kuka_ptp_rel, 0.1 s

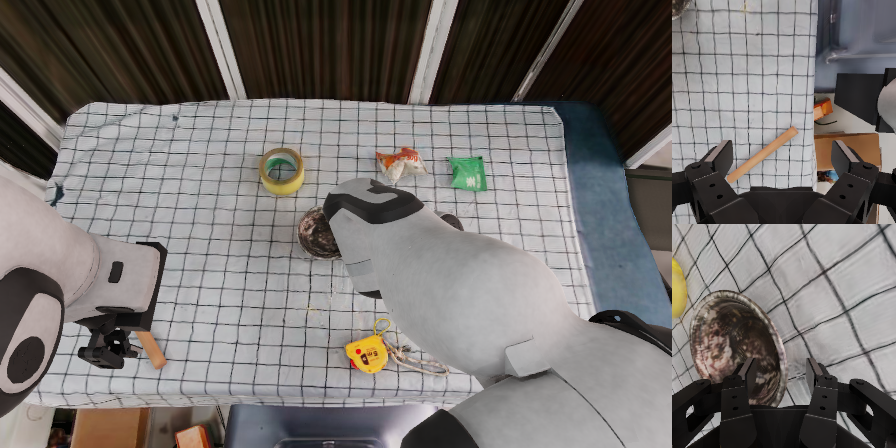R joints 21 27 1 -126 86 162 -74, 542 -31 40, 26 44 -86, -44 -73 -52, 45. L joints 0 -40 1 -153 0 112 44, 325 251 305, -2 -1 -100, -100 -2 2, 85. Camera 222 -25 866, 41 3 -91, 5 -100 -1

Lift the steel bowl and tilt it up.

R: PTP_REL {A1 -0.04, A2 0.00, A3 -0.01, A4 0.01, A5 -0.11, A6 -0.02, A7 0.07}
